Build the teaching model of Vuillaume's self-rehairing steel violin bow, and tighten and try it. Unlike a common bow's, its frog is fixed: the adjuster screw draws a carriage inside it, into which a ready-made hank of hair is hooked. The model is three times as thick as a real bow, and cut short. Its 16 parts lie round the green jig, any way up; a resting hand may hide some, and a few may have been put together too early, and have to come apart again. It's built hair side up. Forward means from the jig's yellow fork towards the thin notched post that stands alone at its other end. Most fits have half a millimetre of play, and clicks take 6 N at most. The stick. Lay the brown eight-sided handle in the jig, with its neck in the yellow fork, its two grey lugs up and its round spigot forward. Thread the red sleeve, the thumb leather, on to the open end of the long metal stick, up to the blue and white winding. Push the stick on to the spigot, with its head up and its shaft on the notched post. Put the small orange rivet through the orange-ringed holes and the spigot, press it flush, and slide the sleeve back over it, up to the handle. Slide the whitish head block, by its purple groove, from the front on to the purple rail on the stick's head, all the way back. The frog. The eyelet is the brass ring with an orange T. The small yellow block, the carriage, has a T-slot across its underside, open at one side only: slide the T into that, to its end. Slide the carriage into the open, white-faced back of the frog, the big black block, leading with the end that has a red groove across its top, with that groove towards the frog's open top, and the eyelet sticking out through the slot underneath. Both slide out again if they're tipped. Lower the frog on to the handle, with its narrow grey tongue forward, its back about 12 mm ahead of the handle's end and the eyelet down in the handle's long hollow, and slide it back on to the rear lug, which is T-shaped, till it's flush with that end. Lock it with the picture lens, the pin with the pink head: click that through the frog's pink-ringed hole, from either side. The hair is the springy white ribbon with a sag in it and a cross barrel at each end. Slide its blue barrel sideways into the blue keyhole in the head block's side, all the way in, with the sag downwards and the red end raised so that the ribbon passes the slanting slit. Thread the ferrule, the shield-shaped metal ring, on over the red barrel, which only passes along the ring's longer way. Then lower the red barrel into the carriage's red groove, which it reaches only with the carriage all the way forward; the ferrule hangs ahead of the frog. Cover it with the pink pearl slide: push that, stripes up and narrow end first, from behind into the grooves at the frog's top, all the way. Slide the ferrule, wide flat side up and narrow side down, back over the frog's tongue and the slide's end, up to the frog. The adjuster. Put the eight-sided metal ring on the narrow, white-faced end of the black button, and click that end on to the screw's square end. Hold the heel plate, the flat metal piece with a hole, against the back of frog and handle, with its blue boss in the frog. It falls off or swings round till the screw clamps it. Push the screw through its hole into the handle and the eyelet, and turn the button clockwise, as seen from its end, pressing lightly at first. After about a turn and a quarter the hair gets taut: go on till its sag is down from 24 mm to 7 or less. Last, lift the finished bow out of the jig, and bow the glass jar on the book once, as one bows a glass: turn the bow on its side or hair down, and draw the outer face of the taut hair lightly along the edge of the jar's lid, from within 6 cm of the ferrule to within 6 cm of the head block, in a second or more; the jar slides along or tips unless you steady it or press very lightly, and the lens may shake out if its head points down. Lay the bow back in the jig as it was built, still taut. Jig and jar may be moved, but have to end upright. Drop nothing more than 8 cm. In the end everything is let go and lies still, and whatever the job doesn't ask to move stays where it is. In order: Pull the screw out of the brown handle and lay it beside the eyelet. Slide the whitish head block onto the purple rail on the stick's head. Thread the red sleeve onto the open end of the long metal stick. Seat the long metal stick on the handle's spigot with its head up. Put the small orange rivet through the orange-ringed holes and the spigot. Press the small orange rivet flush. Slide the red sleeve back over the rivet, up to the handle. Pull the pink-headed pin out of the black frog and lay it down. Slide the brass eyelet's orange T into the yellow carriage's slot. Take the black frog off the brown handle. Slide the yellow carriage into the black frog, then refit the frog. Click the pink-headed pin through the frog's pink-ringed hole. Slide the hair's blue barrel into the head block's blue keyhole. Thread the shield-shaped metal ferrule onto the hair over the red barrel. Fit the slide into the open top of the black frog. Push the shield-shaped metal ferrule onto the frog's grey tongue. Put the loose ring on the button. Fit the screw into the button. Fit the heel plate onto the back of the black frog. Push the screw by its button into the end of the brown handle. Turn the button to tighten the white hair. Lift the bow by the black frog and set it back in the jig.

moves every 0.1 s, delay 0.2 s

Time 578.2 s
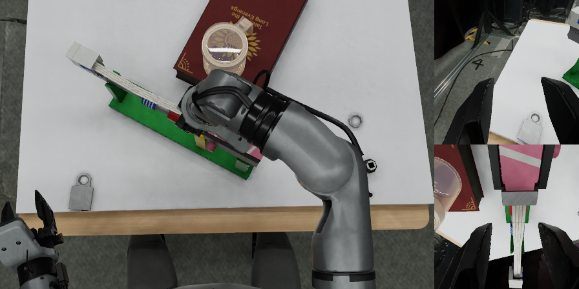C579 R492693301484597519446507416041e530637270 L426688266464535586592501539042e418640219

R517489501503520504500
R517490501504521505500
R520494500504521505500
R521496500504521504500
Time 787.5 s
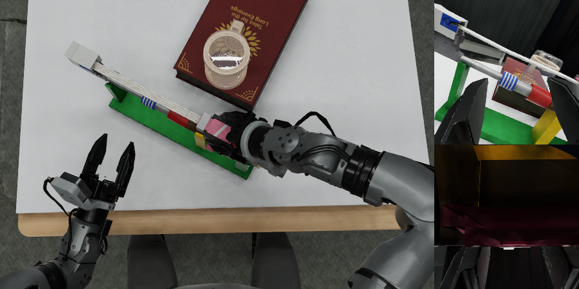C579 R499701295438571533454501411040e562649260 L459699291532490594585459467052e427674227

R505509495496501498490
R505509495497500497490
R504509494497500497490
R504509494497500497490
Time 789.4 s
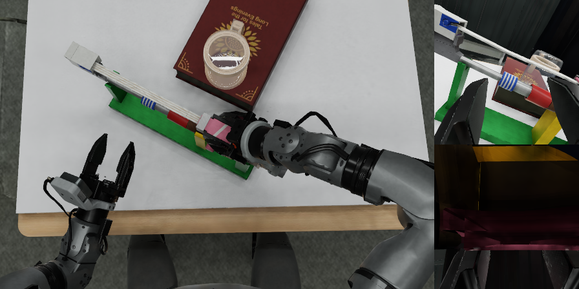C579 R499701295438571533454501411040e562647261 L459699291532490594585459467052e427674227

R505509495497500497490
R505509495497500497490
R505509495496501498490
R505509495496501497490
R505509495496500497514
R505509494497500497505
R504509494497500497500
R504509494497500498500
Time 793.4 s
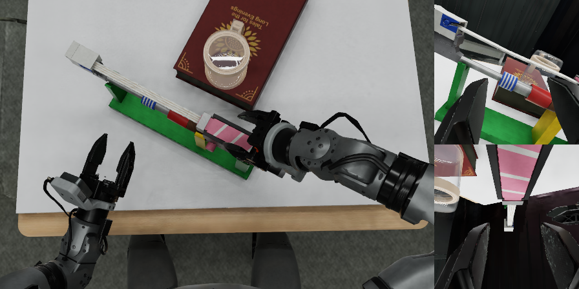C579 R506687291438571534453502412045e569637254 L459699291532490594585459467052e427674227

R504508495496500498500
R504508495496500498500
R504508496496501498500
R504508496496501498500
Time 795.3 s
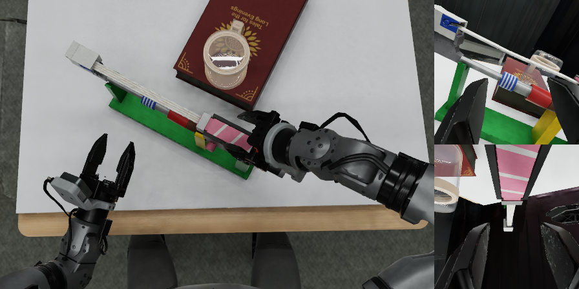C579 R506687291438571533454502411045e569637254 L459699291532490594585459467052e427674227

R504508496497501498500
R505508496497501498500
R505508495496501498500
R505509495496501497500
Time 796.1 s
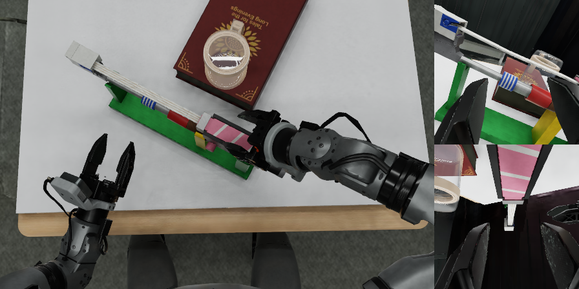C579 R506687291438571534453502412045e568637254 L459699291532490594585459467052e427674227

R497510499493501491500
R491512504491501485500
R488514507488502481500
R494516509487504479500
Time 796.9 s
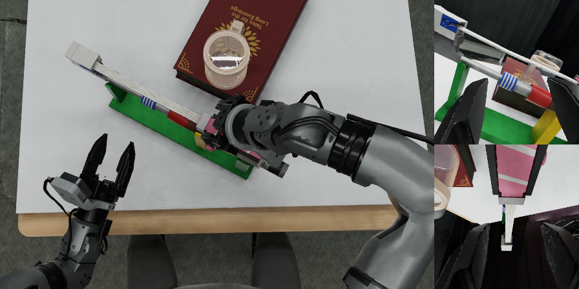C579 R498689296456586526454503411045e552634266 L459699291532490594585459467052e427674227

R505510502493503489500
R506509501493503491500
R505508500494502491500
R503508501494502490500
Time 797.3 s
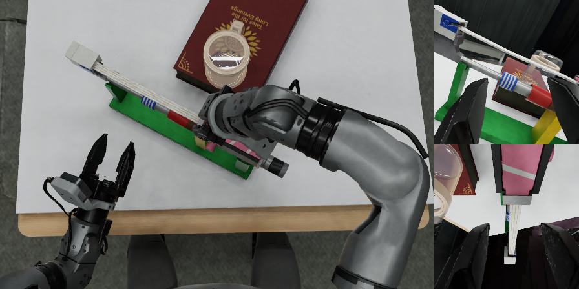C579 R495690298465591522453503412045e544633269 L459699291532490594585459467052e427674227

R504508501494502490500
R504508502494503490500
R506507502495503491500
R508506502496502493500
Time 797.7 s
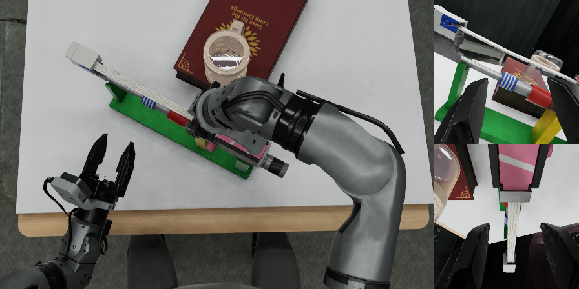C579 R492691298471594517454502411045e538632270 L459699291532490594585459467052e427674227

R511505500497502494500
R510505499498502495500
R510505498498502496500
R509505497497501496500
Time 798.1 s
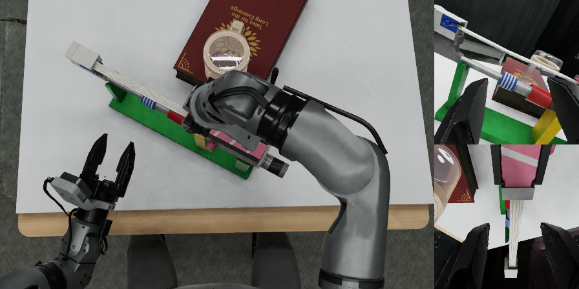C579 R491691299474595516453502412045e534632270 L459699291532490594585459467052e427674227

R508505497497501496500
R508505497497501496500
R509505498498502496500
R509504498498501496500
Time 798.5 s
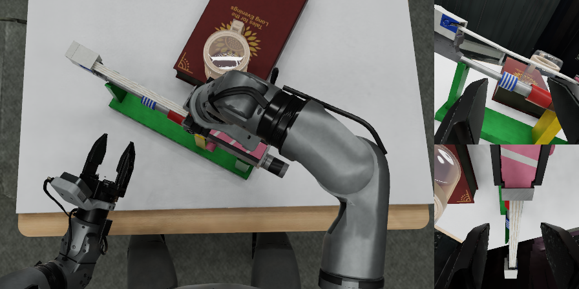C579 R491691299474595516453502412045e534632270 L459699291532490594585459467052e427674227

R509504497498501496500
R509505497498501496500
R509505497498501496500
R509505497498501496500
R509505497497501496500
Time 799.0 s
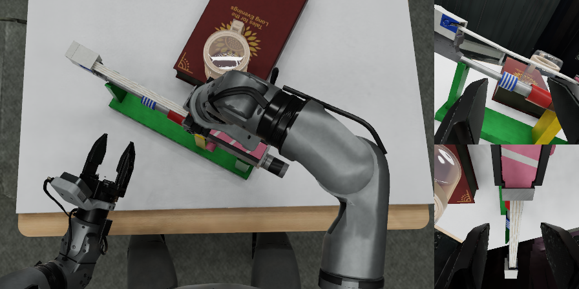C579 R491691299474595516453502412045e534632270 L459699291532490594585459467052e427674227

R509504497497502496500
R509505498498502496500
R509505498498502496500
R508504498498501497500
R508504497497501497500
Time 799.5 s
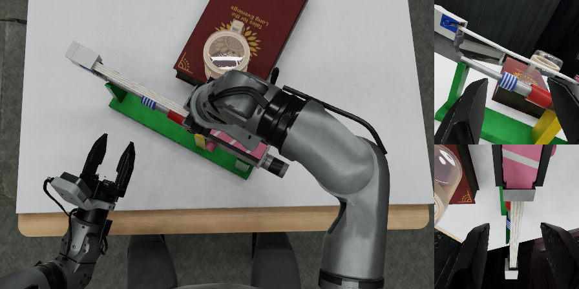C579 R492691300475595516453503412045e534632270 L459699291532490594585459467052e427674227

R508505497497501497500
R508505497498501496500
R508505497498501496500
R508505497498501496500
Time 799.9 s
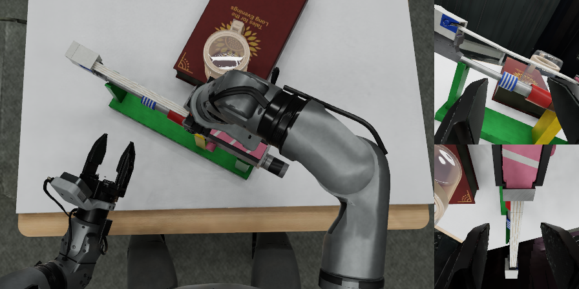C579 R492691299474595516453502412045e534632270 L459699291532490594585459467052e427674227

R508505497497501496500
R508505497497501497500
R508505497498501496500
R509505498498501496500
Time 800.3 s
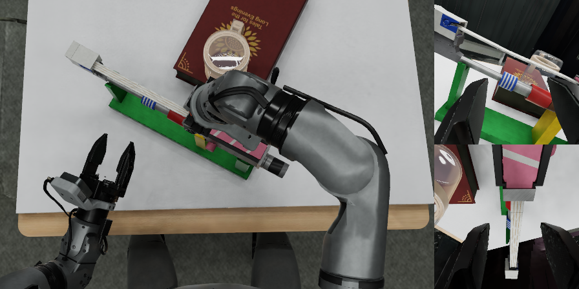C579 R492691299474595516453502412045e534632270 L459699291532490594585459467052e427674227

R508505497498501496500
R508505497498501496500
R508505497498501496500
R508505496497501496500
R508505496497501497500
R508505497497501497500
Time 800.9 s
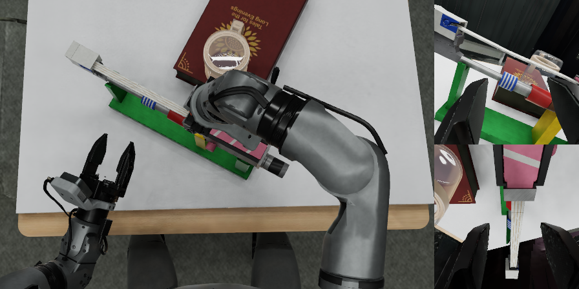C579 R492691300474595516453502412045e534632270 L459699291532490594585459467052e427674227

R508505497498501496500
R508505497498501496500
R508505497498501496500
R508505496497501496500
R508505496497501496500
R508505497498501496500
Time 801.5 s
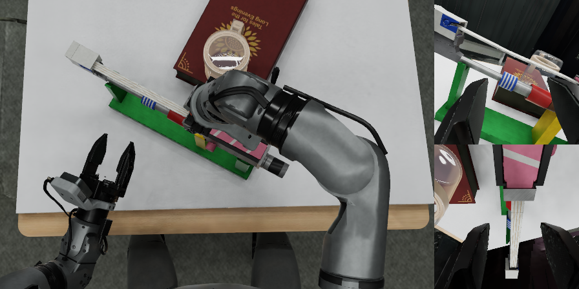C579 R492691300475595516453502412045e534632270 L459699291532490594585459467052e427674227

R508505497498501496500
R508505497498501497500
R508505497497501497500
R508505497497501497500
R508505497497502496500
R508505497498502496500
R509505497498502496500
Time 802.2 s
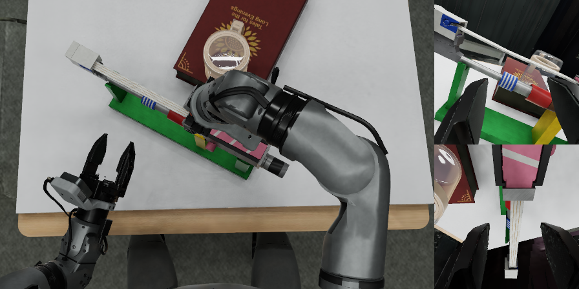C579 R492691299474595516453502412045e534632270 L459699291532490594585459467052e427674227

R508505497497501496500
R508505496497501497500
R508505497497501497500
R509504497498501496500
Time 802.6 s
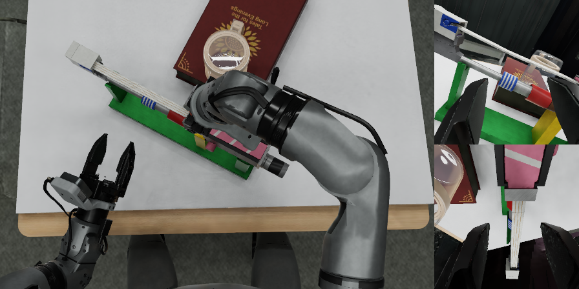C579 R492691299475595516453502412045e534632270 L459699291532490594585459467052e427674227

R508505496498501496500
R508505496497501496500
R507505496497501497500
R508505497497501497500
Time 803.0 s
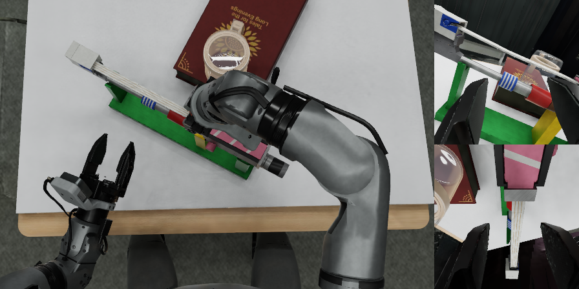C579 R492691300475595516453503412045e534632270 L459699291532490594585459467052e427674227

R508504497497501497500
R508505497498501497500
R508505498498502496500
R508505498498502496500
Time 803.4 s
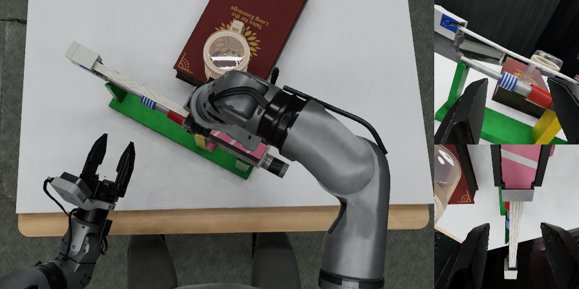C579 R492691299474595516453502412045e534632270 L459699291532490594585459467052e427674227

R508505497497501496500
R508505497497501497500
R508505497497501497500
R508505498498502496500
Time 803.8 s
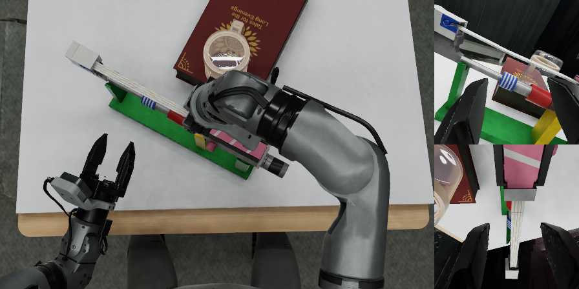C579 R492691299474595516453502412045e534632270 L459699291532490594585459467052e427674227

R509505498498502496500
R511510495496501495500
R514515493494501493500
R516518492493501492500
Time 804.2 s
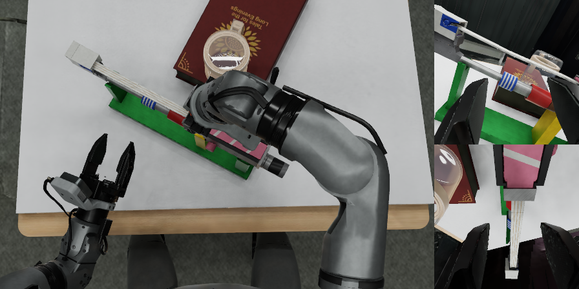C579 R492691300475595516453503412045e534633270 L459699291532490594585459467052e427674227

R516517493494502493500
R513515495496502494500
R510515496497501495500
R509515498497501495500
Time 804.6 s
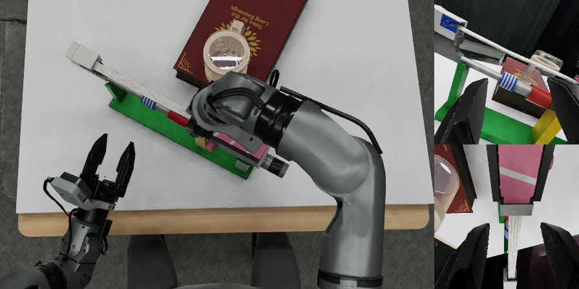C579 R493695298478597512453500412045e533634270 L459699291532490594585459467052e427674227

R509513499498502496500
R509512499498502496500
R508511498497502496500
R509509498497501496500
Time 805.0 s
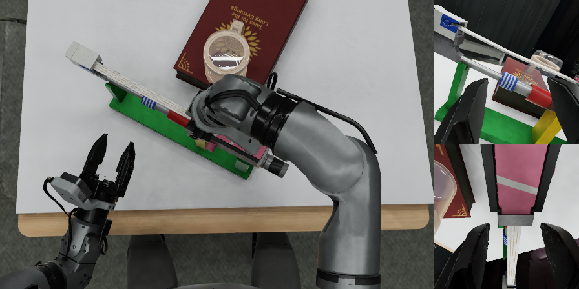C579 R493697298478597512454500411045e532635270 L459699291532490594585459467052e427674227

R510508498498501496500
R510507497498502496500
R510507497498502496500
R509506496497501496500
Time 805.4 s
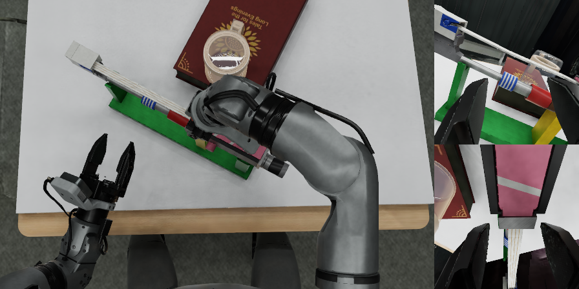C579 R493698298478597512454501411045e532636270 L459699291532490594585459467052e427674227

R509506496497501497500
R509506496497501496500
R509506496497501496500
R509506495497501496500
